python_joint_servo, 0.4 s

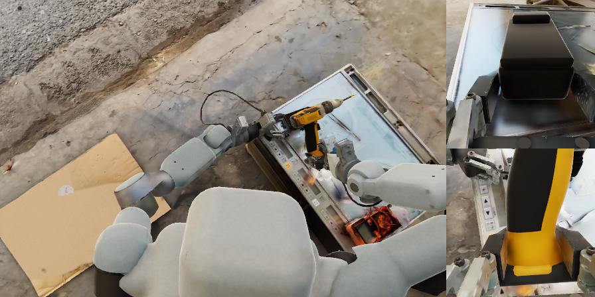R joints 62 35 -145 120 101 7 14, 417 -250 297, 50 28 -82, 47 -88 -2, 44. L joints 31 -80 28 -51 -32 -9 27, 554 -189 212, 40 -88 -26, -90 -43 10, 61. Camera -5 30 1480, 33 1 -94, 8 -100 1
right.servo_j([1.076, 0.617, -2.534, 2.091, 1.756, 0.121, 0.247])
right.gripper.move(0.044)
left.servo_j([0.542, -1.389, 0.488, -0.894, -0.559, -0.149, 0.478])
left.gripper.move(0.061)

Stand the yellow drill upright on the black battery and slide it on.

right.servo_j([0.816, 0.585, -2.367, 1.965, 1.619, 0.422, 0.283])
right.gripper.move(0.000)
left.servo_j([0.543, -1.386, 0.489, -0.900, -0.559, -0.138, 0.476])
left.gripper.move(0.022)
